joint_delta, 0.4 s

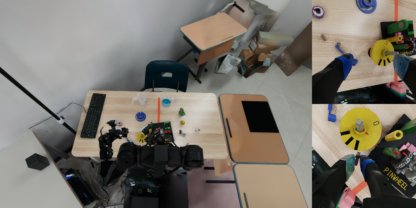R joints 4 4 -55 106 3 -7 -74, 192 81 146, 33 39 -86, 76 -65 0, 6. L joints 32 -34 -35 118 -70 -6 68, 221 242 211, 57 -34 -75, -1 -91 41, 55. Camera -172 31 1268, 50 0 -87, 3 -100 2

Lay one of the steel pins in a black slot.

R534499461407534485579494 L500500500500500500500501
